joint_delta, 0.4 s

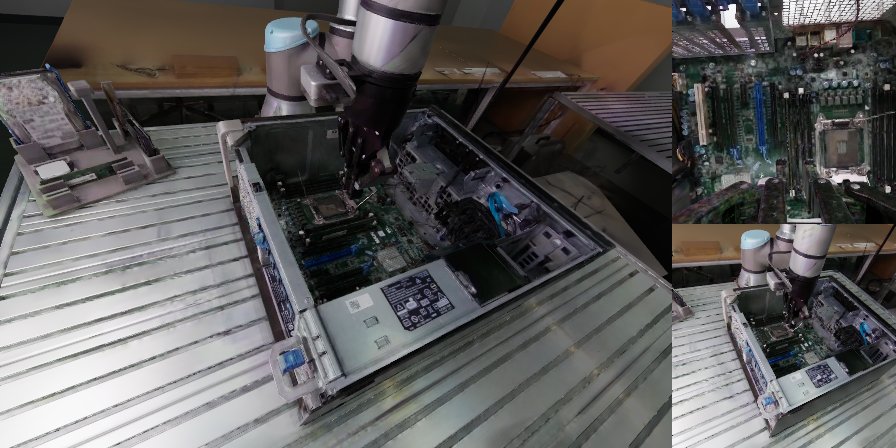R joints 66 -98 126 -118 -90 -111, 410 -38 149, -1 0 -100, -100 5 1, 17. Camera 661 -230 409, -55 38 -74, 42 90 15

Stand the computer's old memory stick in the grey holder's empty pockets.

R506563556381500475501
